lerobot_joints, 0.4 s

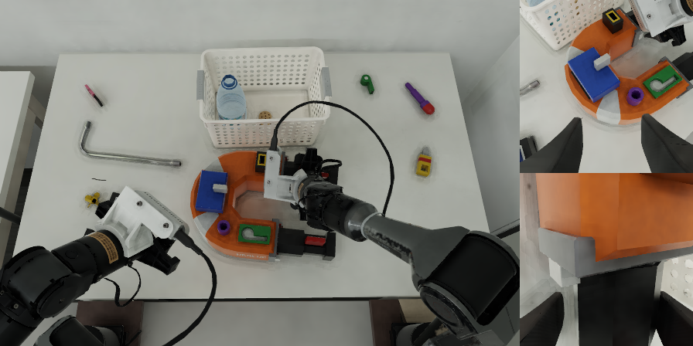R joints 42 101 -49 -56 23 5, 330 -97 45, 57 5 -82, 82 -10 57, 62. L joints -39 47 -44 -3 49 1, 182 143 229, 52 -44 -73, -63 -77 1, 41. Camera 2 5 856, 39 -1 -92, -1 -100 1
{"right_j1.pos": 42.4, "right_j2.pos": 100.6, "right_j3.pos": -49.4, "right_j4.pos": -55.8, "right_j5.pos": 23.3, "right_j6.pos": 4.6, "right_grip.pos": 70, "left_j1.pos": -39.0, "left_j2.pos": 46.8, "left_j3.pos": -44.5, "left_j4.pos": -3.4, "left_j5.pos": 48.7, "left_j6.pos": 1.1, "left_grip.pos": 46}

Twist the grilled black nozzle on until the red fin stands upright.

{"right_j1.pos": 43.9, "right_j2.pos": 100.1, "right_j3.pos": -46.3, "right_j4.pos": -72.4, "right_j5.pos": 24.3, "right_j6.pos": 21.5, "right_grip.pos": 71, "left_j1.pos": -39.0, "left_j2.pos": 46.8, "left_j3.pos": -44.5, "left_j4.pos": -3.4, "left_j5.pos": 48.7, "left_j6.pos": 1.1, "left_grip.pos": 48}
